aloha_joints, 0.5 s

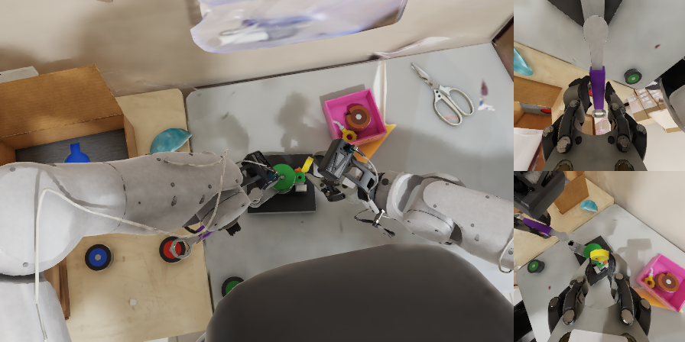R joints -52 -28 19 -106 -36 -4 5, 393 -109 147, 51 71 -49, 78 -62 -7, 29. L joints -23 -83 53 -98 -25 8 -35, 331 76 127, -1 -1 -100, -89 -45 1, 23. Camera 183 36 1088, 23 -4 -97, -16 -99 0
[-0.410, -1.454, 0.921, -1.716, -0.433, 0.145, -0.617, 0.19, -0.907, -0.489, 0.326, -1.850, -0.628, -0.073, 0.087, 0.24]

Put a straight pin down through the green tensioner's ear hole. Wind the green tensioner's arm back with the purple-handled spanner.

[-0.393, -1.461, 0.929, -1.705, -0.427, 0.149, -0.611, 0.00, -0.918, -0.518, 0.311, -1.837, -0.680, -0.056, 0.054, 0.00]
